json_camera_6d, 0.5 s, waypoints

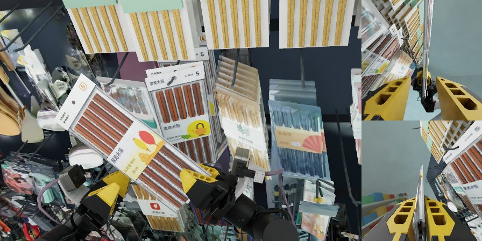R 14 96 659, -81 -58 0, 24 -34 91, 9. L -121 121 708, 62 -67 -42, -25 33 -91, 44. Camera 1743, -18 -72 -67
{"right": {"position": [0.014, 0.096, 0.659], "rotation": [0.530, -0.736, -0.421, 0.245, -0.342, 0.907], "gripper": 0.009}, "left": {"position": [-0.121, 0.121, 0.708], "rotation": [-0.747, -0.664, -0.037, -0.253, 0.335, -0.908], "gripper": 0.044}}

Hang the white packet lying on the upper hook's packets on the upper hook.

{"right": {"position": [0.014, 0.096, 0.659], "rotation": [0.530, -0.736, -0.421, 0.244, -0.343, 0.907], "gripper": 0.000}, "left": {"position": [-0.108, 0.124, 0.703], "rotation": [-0.760, -0.649, -0.033, -0.252, 0.341, -0.906], "gripper": 0.045}}
